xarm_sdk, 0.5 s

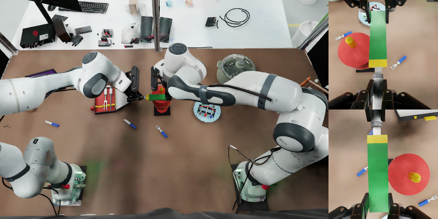R 360 -49 315, -1 11 -99, 100 1 -1, 34. L 357 99 318, 0 -45 -89, -100 0 0, 18. Camera -150 -28 1208, 44 -1 -90, -1 -100 0
right.set_servo_cartesian([359.8, -49.0, 315.2, -179.6, -6.2, 90.3])
right.set_gripper_position(324)
left.set_servo_cartesian([357.4, 98.8, 318.3, 179.9, -26.7, -90.0])
left.set_gripper_position(175)

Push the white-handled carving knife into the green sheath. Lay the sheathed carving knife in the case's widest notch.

right.set_servo_cartesian([360.1, -39.8, 315.1, -179.6, -6.3, 90.3])
right.set_gripper_position(54)
left.set_servo_cartesian([358.6, 90.1, 317.7, 180.1, -26.7, -90.0])
left.set_gripper_position(2)
